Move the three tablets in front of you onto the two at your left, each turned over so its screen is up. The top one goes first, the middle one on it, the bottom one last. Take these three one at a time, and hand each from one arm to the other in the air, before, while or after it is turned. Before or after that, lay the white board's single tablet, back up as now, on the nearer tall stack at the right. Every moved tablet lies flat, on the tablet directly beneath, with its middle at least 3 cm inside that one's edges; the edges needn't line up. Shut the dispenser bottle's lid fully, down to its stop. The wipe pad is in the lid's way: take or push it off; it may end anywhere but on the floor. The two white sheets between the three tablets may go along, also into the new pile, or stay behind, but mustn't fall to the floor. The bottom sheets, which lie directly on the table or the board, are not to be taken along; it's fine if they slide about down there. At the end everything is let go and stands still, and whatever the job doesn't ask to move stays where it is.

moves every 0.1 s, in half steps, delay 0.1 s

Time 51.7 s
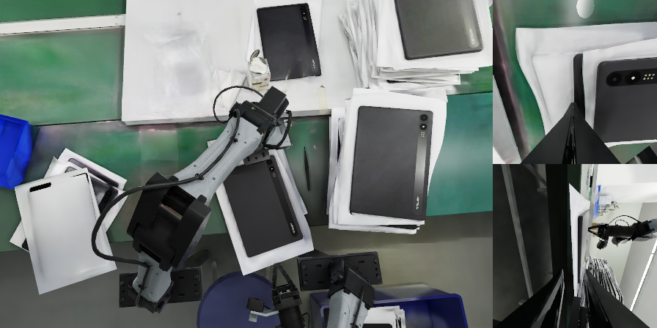C579 R517693221477517596495401516031 L501688297498600504526504404000

L491484496
L492484499
L493484501
L493484501
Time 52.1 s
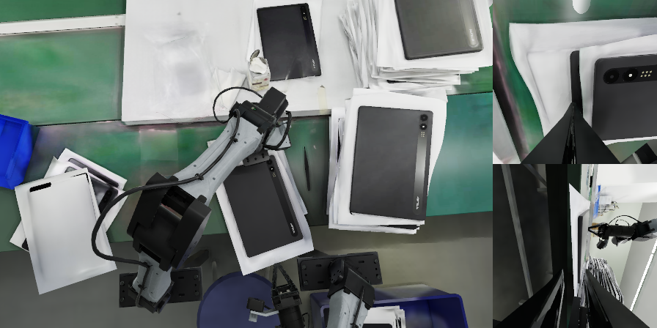C579 R517693221477517596495401516031 L500688296497600503526503404000

L493484501
L493484501
L493484501
L495484502
L497484503
L497484503
L497484503
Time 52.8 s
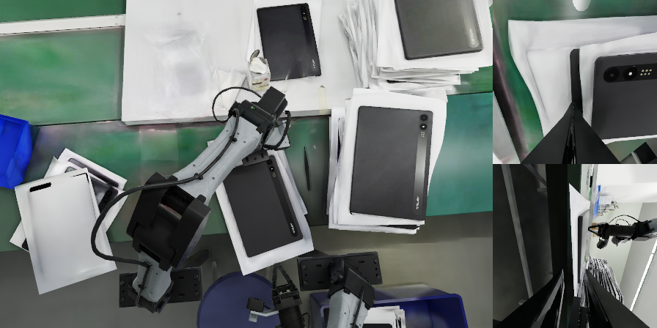C579 R517693221477517596495401516031 L500688296497600502527503404000

L496486500
L496486500
L495486502
L497486503
L497486503
L495486502
L495486502
L496486500
L496486500
L496486500
L496486500
L486458498
L476430496
L466402492502500496500
L464386489502498494500
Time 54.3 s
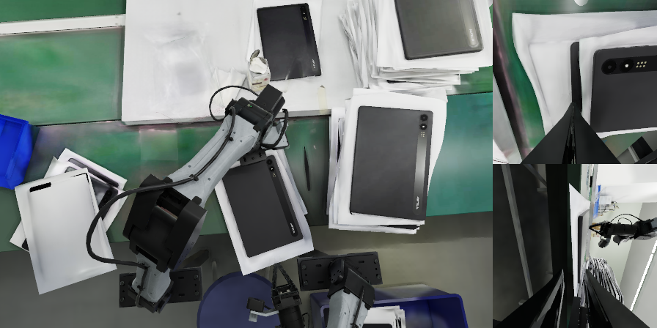C579 R517693221477517596495401516031 L498684296497600501527502404000

L460396483499490493540
L458414475494482493540
L457436473489472491530
L460448472486462487506
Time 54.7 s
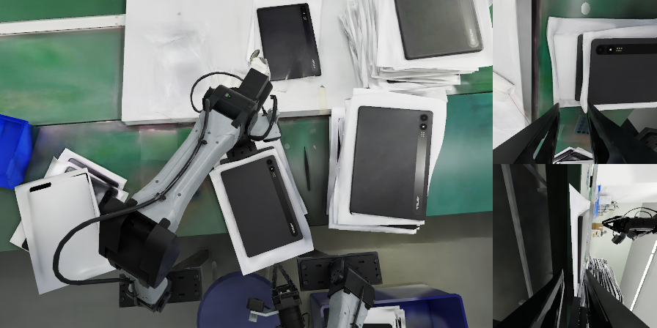C579 R517693221477517596495401516031 L492668295502600503533502406041

L464452473487456484500
L467452475488452482500
L470452474489450480500
L469458471487450479500
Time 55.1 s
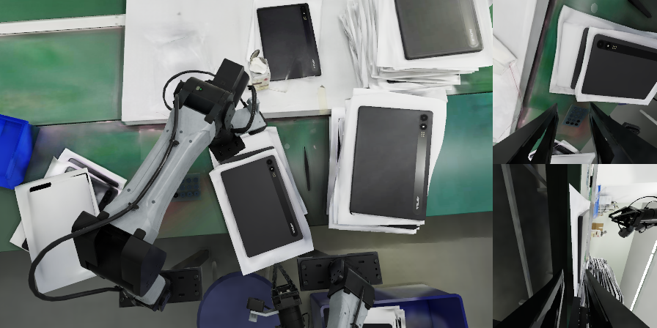C579 R517693221477517596495401516031 L485660293510599499554494416045

L468462469485450480500
L468464469483450479500
L470464469483450479500
L471464470483450479500
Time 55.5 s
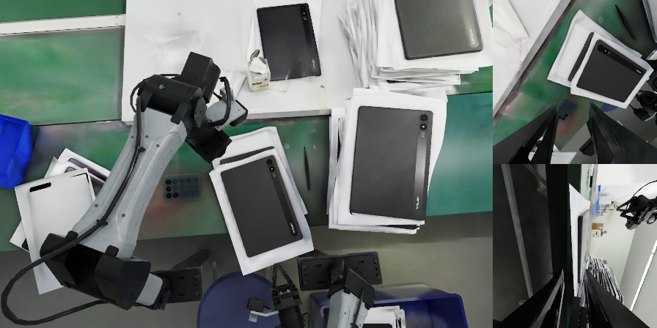C579 R517693221477517596495401516031 L479654291519598498570485430045

L471464470483450479500
L471464470485450480500
L471464470483450479500
L473464471483452479500
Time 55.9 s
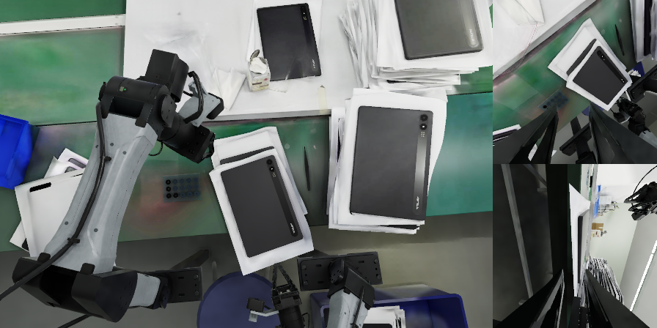C579 R517693221477517596495401516031 L473648288530595499584473454045

L473464471483452479500
L473466471483452479500
L473464471484450478500
L474464474485450478500
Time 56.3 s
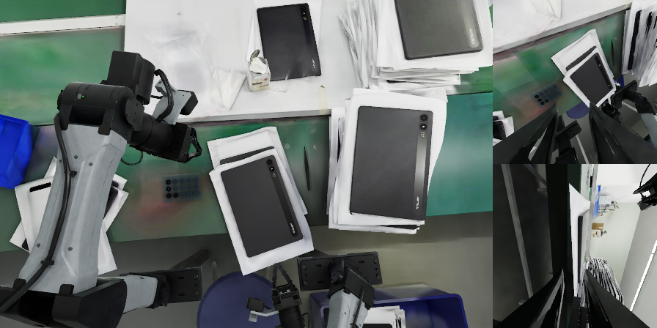C579 R517693221477517596495401516031 L467642286539592503590463477045

L474464474484452478500
L476464474484452478500
L475466476484452478500
L475464476484452478500
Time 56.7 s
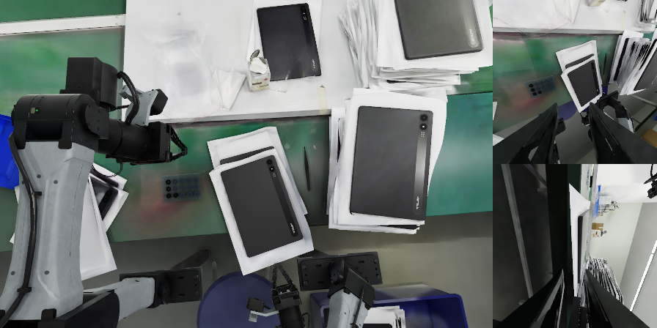C579 R517693221477517596495401516031 L462636284545589508589455499045

L475464476484452478500
L475462476484452478500
L488474482488466482500
L498484488492480488500
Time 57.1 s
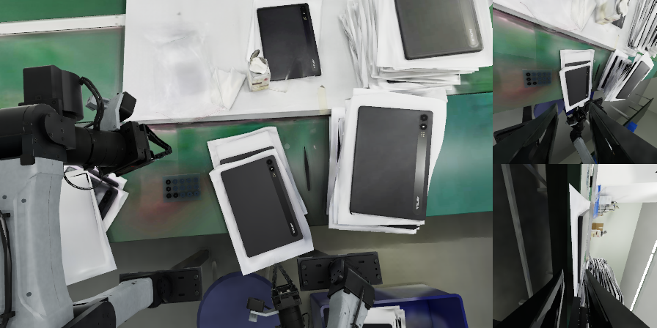C579 R517693221477517596495401516031 L456631281551585514582447523045

L508492492497492492500
L506496496498496495500
L506498496
L504498495
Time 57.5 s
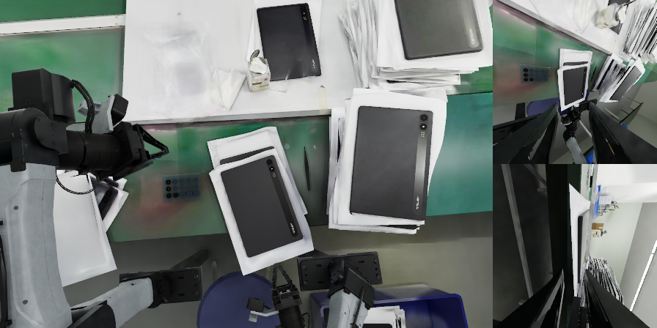C579 R517693221477517596495401516031 L456630280552584516579445528045

L504498495
L504498495
L504498495
L504498495
L503500497
hold
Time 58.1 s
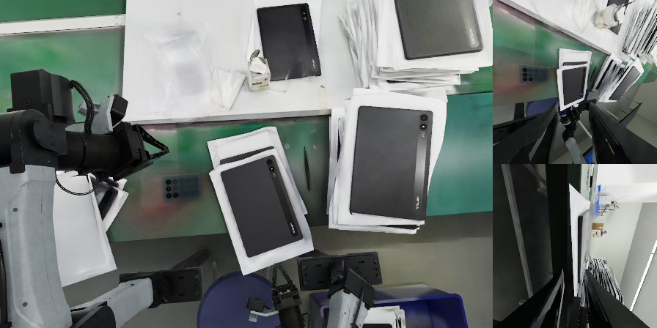C579 R517693221477517596495401516031 L456629280553583516578445528045

hold
hold
hold
hold
hold
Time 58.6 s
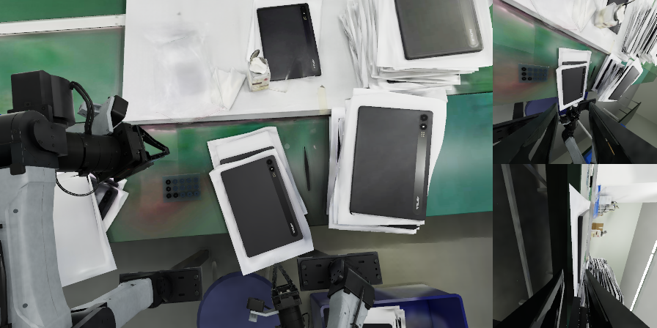C579 R517693221477517596495401516031 L456629280553583516578444529045

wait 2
R492498518
R487498536500502500500
R479498548499504502500
R476500546
R473502532
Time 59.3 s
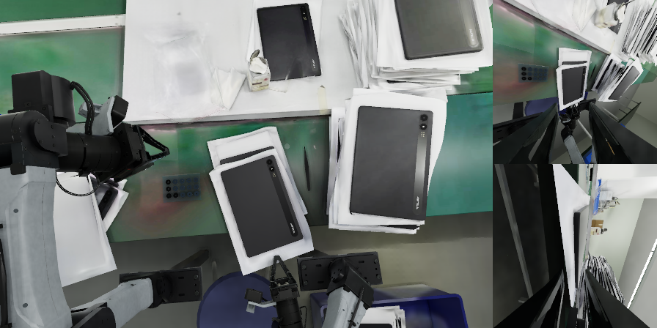C579 R516692228483516597495401516031 L456629280553583516578444529045

R474502524499492502500
R476502520499492502500
R479502517499494502500
R482500516499494502500
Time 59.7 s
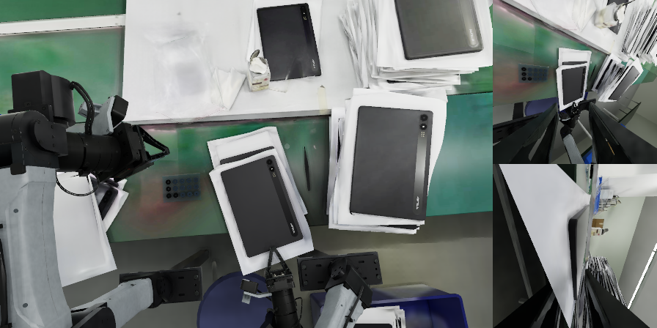C579 R514692232483517597495401516031 L456629280553583516578444529045

R485500515499494502500
R485500515499494502500
R486500518499494502500
R486500512499494502500
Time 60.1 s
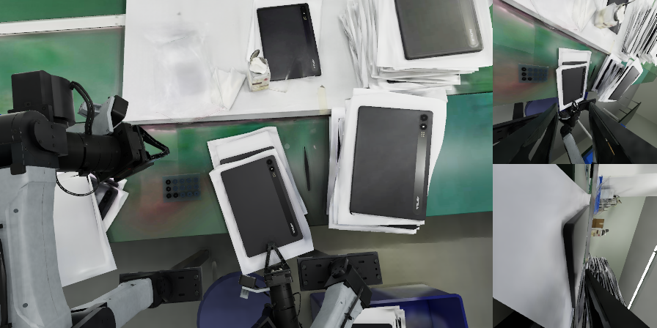C579 R513692234483517597495401516031 L456629280553583516578444529045

R489500506499494502500
R489502500501494503500
R489502500501494503469
R492500499501494503469
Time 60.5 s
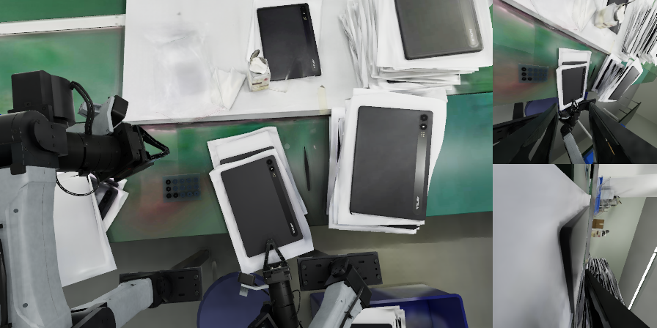C579 R513692236482517597495401516021 L456629280553583516578444529045

R492502499499496502488
R492502499499496502489
R492502499499496502489
R494502499498496504489
R494502499
R492502499
R492502499
R492502499
R492502499
R492502499
R492502499
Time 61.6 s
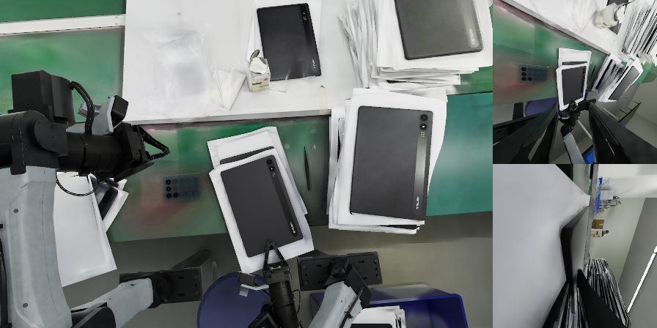C579 R513692236482517597495401516011 L456629280553583516578444529045

R492502499
R492504499
R492504499
R492504499
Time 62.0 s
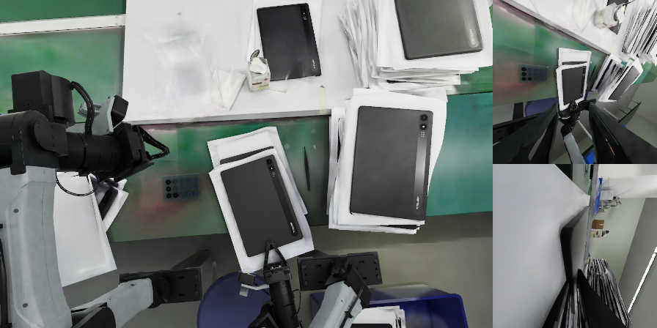C579 R513691236482517597495401516011 L456629280553583516578444529045

R493504497
R493504497
R493504497
R493504497
R493504497
R494504498
R494502498
R496502498
R496502498
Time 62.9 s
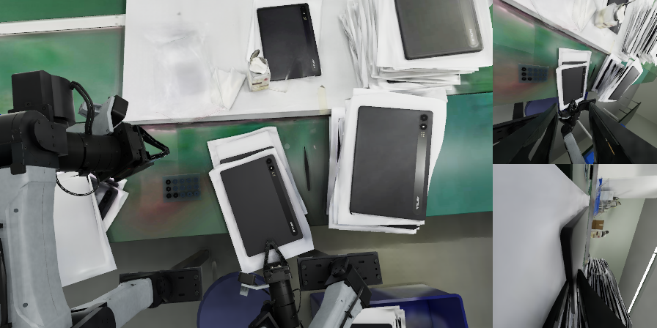C579 R513692236481517597495401516011 L456629280553583516578444529045

R496502498
R494502498
R494502498
R496502498
R494502498
R494502498
R496502498
R494474499
R492446503
R485414509502498505490
R481394514506498507490
R477384523508500508491
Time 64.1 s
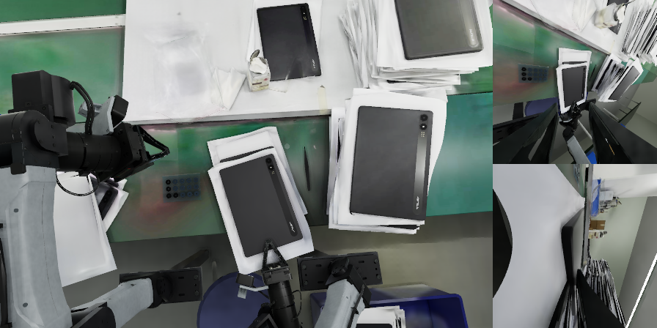C579 R511684237480519596498402519009 L456629280553583516578444529045

R473376527509500508492
R465380531509502515493
R458384532512498512494
R453394534515494511494
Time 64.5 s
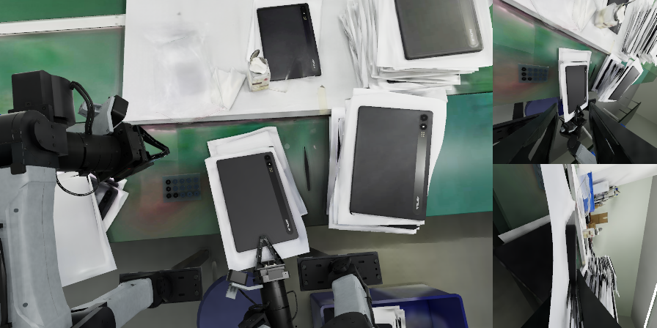C579 R505669241484521596520405524007 L456629280553583516578444529045

R448406534514492513494
R442420534513490521494
R433430530511490529494
R428434530511492535494
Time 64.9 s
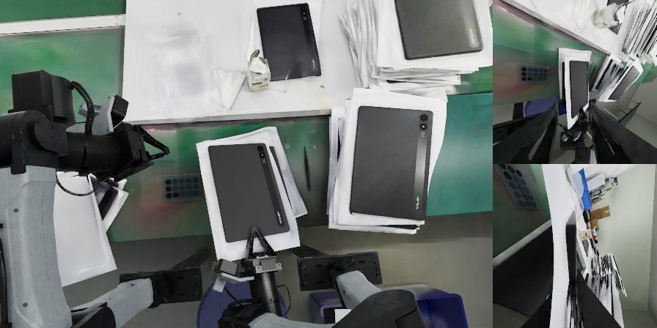C579 R500661246484524596532409528007 L456629280553583516578444529045

R428434530514496539494
R427432532514500543494
R429428533513504549494
R449436522513506540494
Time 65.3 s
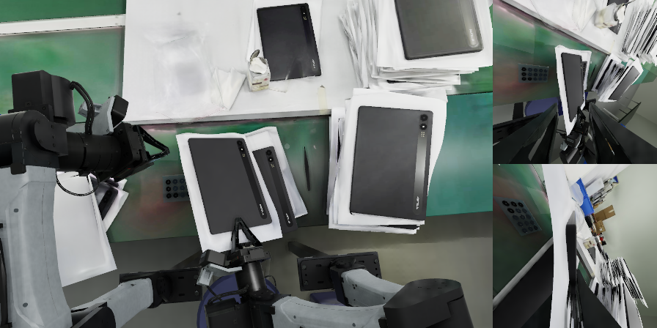C579 R491658250477525594545417533007 L456629280553583516578444529045

R454436520509508545494
R459438519504508545494
R462442523501510548494
R469450517502510540494
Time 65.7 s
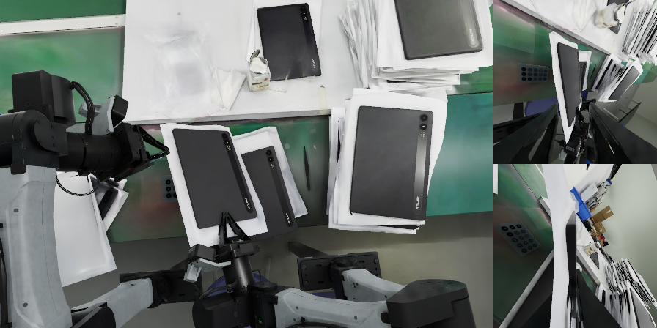C579 R485653254475520595555423531007 L456629280553583516578444529045

R469454511500508539494
R467456510499506537494
R465458511499506537494
R465456511499506539494
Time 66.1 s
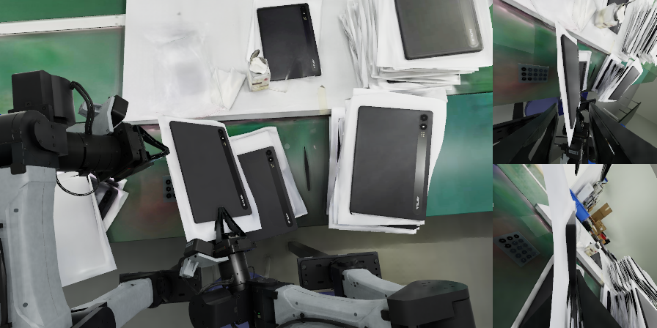C579 R483651256475519595563429531007 L456629280553583516578444529045

R463456510499506539494
R461456509497506538494
R464456508497506538494
R469460506498504534494
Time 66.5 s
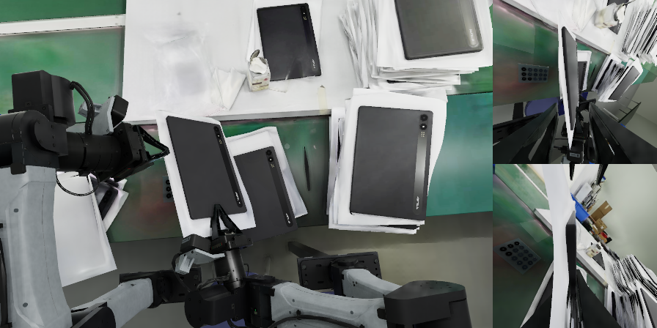C579 R480650257475519595567433531007 L456629280553583516578444529045

R475464502499504532494
R478468501500504530494
R480468502500504526494
R480470502500504526494
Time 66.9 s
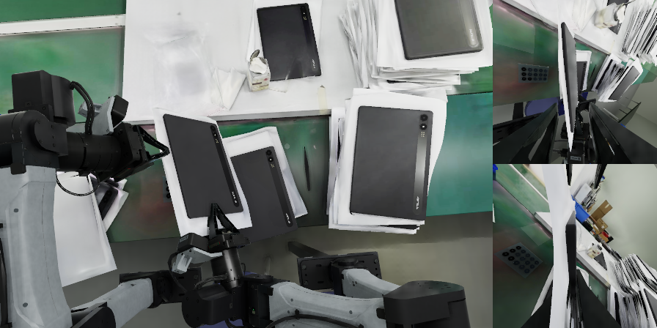C579 R480649257474518595569435531007 L456629280553583516578444529045

R481470503500504526494
R481470503500504526494
R481470503500504526494
R481470503500504526494
R482470501500504526494
R482470501500504524494
R487474501500504520494
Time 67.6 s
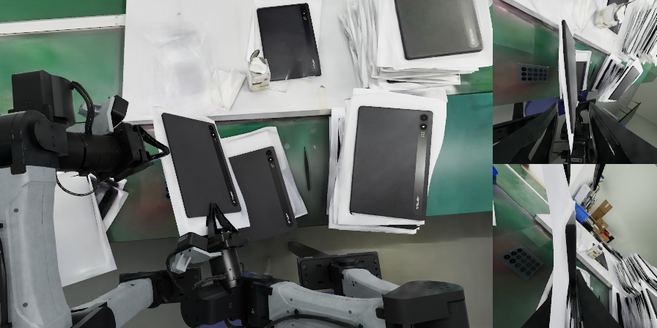C579 R479648258474518595571437531007 L456629280553583516578444529045

R491480500500504515494
R493484501501504513494
R493484501502504512494
R496486500502504510494
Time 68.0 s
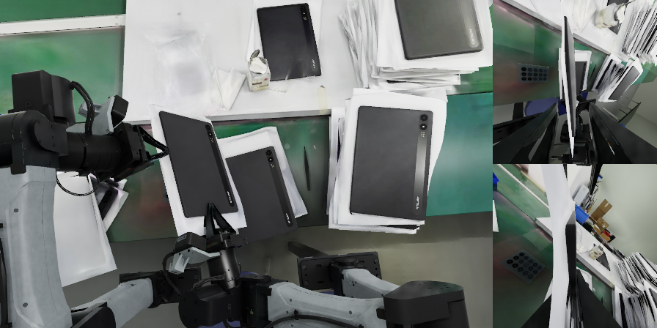C579 R478647258474518595573440531007 L456629280553583516578444529045

R496486500502504512494
R496484500502504512494
R496484500502504512494
R496484500502504512494
R496484500502504512494
R496484500502504512494
R496484500502504510494
R496484500502504510494
R496484500502504510494
R496486500502504510494
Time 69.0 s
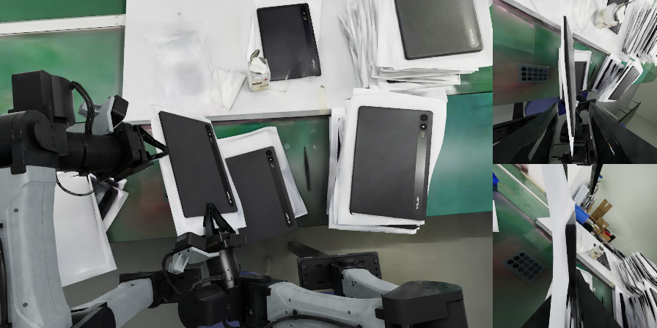C579 R478647258474518595574440531007 L456629280553583516578444529045

R497486501502504510494
R497486501502504510494 L512520503500500500495
R497484501502504510494 L522538505500500500495
R497486501501504507494 L522536505
R497486501501504507494 L525526508507498499500
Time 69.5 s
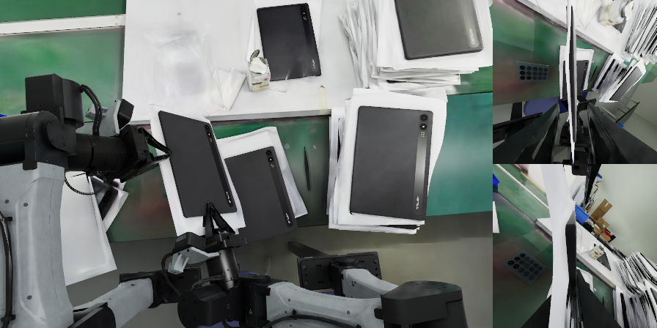C579 R477647258474517595574441531007 L458635280554583513577445532041

R499486502501504507494 L519514512513496501500
R500490500502504505494 L519514511511498500500
R502492501 L517510512511498500500
R502492501 L513504510511498500500
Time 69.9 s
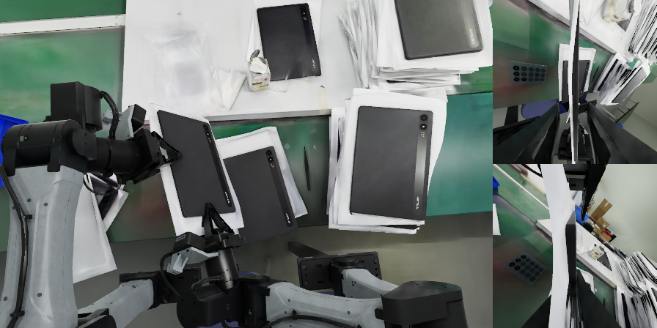C579 R477646258473517595575442532007 L461640280554583513577445532041

R502492501 L512502507511498500500
R502492501 L513500506511500500500
R502492501 L513500506508500501500
R502492501 L514502504508500501500
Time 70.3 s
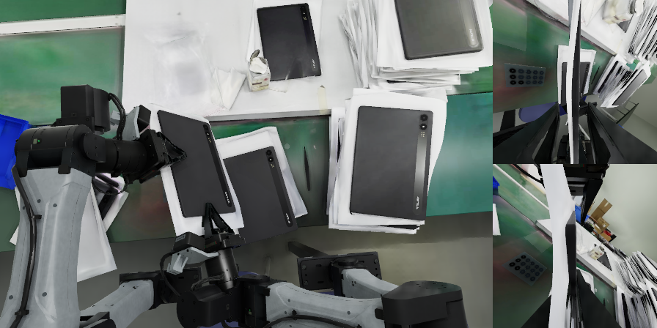C579 R477646258473517595575442532007 L462642281554583515576444532041

R502492501 L512502503508500501500
R502492501 L508500501506500501460
R502492501 L505492504508500501460
R502492501 L503488503508502501483
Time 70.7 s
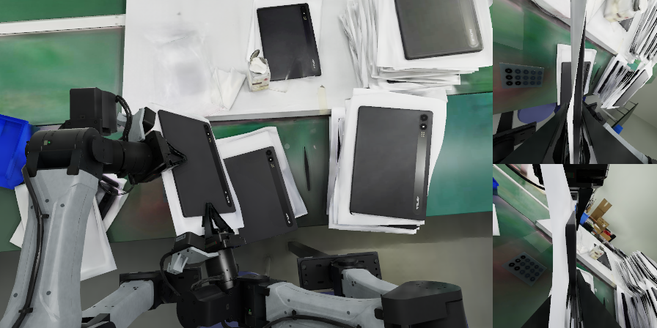C579 R477647258474517595576443531007 L464644281555582514576443532012

R502490501 L499492502507500505495
R502490501 L497492501507500505495
R502490501 L497492501507500505495
R502490501 L497492501505500504495
R502490501 L498492499505500504495
R502490501 L497492501505500504495
R504490502 L497492501507500505495
R503492503 L497492503507500505495
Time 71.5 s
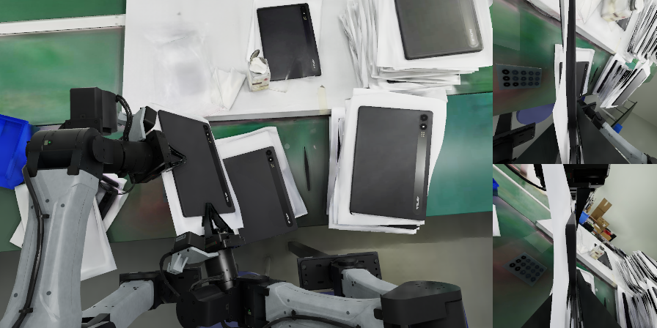C579 R477647258474517595576443531007 L465644281556582515576443531007

R501492503 L497492503507498505495
R502492501 L497492501507498505495
R502492501 L497492501507500505495
R502492501 L496494500505500504495
R502492501 L496494498505498504495
R502492501 L498492499505498504495
R502492501 L498494499505500504495
R502492501 L496494498505500504495
R501492503 L496494498505498504495
R501492503 L496494500505498504495
R502492501 L497494501505500504495
R502492501 L496494498504500506495
R502492501 L496494498504500506495
R502492501 L496494500505498504495
R502492501 L497494503507498505495
R502492501 L497494501507498505495
R501492503 L496494500504498506495
R502492501 L496494498504498506495
R502492501 L496494498504498506495
R502492501 L496494500504498506495
R501492503 L496494498504498506495
R501492503 L496494500504498506495
R502492501 L496494500504498506495
R502492501 L496494500505498504495
R502492501502500501540 L496494500505498504495
R502492501502500501540 L496494500505498504495
R498500499500498500532 L497492501507500505495
R495522496495490491505 L505482504509502500495
